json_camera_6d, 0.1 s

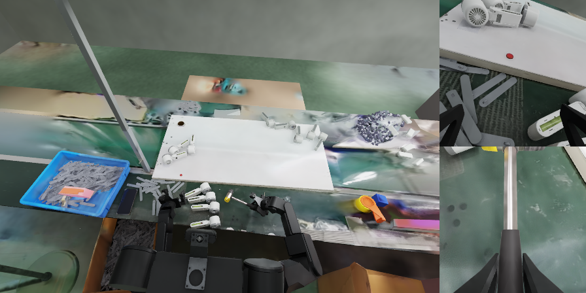R 190 348 1174, -57 29 77, 43 -69 58, 24. L -262 276 1194, 9 -48 87, 96 -18 -20, 99. Camera 1167, 2 -62 -78
{"right": {"position": [0.190, 0.348, 1.174], "rotation": [-0.703, -0.658, -0.270, 0.429, -0.695, 0.577], "gripper": 0.024}, "left": {"position": [-0.262, 0.276, 1.194], "rotation": [-0.248, -0.860, -0.446, 0.965, -0.176, -0.196], "gripper": 0.099}}

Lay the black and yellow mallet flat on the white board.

{"right": {"position": [0.193, 0.345, 1.173], "rotation": [-0.703, -0.657, -0.272, 0.434, -0.699, 0.568], "gripper": 0.008}, "left": {"position": [-0.263, 0.277, 1.196], "rotation": [-0.248, -0.860, -0.446, 0.965, -0.176, -0.196], "gripper": 0.099}}
